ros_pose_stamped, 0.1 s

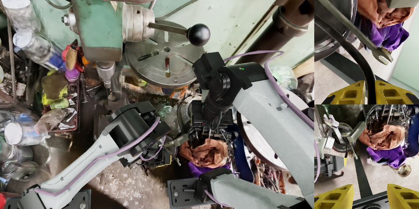R 188 -223 514, 1 -23 -97, -15 -96 23, 37. L 115 -162 233, -27 -78 -56, 5 -59 81, 9. Camera 21 39 1013, 41 -21 -89, -10 -98 19
right_pose: {position: {x: 0.1880, y: -0.2230, z: 0.5140}, orientation: {x: 0.991, y: -0.072, z: 0.015, w: 0.115}}
right_gripper: {position: 0.0374}
left_pose: {position: {x: 0.1151, y: -0.1623, z: 0.2335}, orientation: {x: 0.882, y: -0.042, z: -0.134, w: 0.450}}
left_gripper: {position: 0.0095}

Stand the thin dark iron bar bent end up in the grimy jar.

right_pose: {position: {x: 0.1879, y: -0.2228, z: 0.5140}, orientation: {x: 0.991, y: -0.073, z: 0.014, w: 0.115}}
right_gripper: {position: 0.0376}
left_pose: {position: {x: 0.1177, y: -0.1594, z: 0.2173}, orientation: {x: 0.878, y: -0.050, z: -0.139, w: 0.456}}
left_gripper: {position: 0.0000}
